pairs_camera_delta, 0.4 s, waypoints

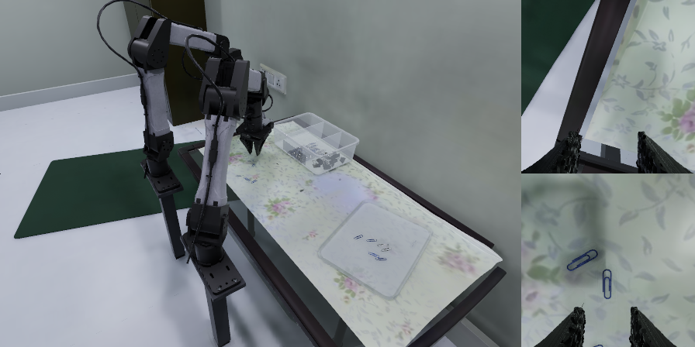R -21 -76 1070, 1 78 63, 89 28 -36, 28. L -147 -220 1157, -2 80 60, 77 39 -50, 36. Camera 631, 0 -80 -59

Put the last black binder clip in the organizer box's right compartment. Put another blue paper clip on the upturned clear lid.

R: position x=-3 y=+4 z=+7 rotation rx=+0.0 ry=-0.7 rz=-0.1 grip=+1 | L: position x=+0 y=-1 z=-6 rotation rx=-0.4 ry=+0.2 rz=-0.8 grip=-1
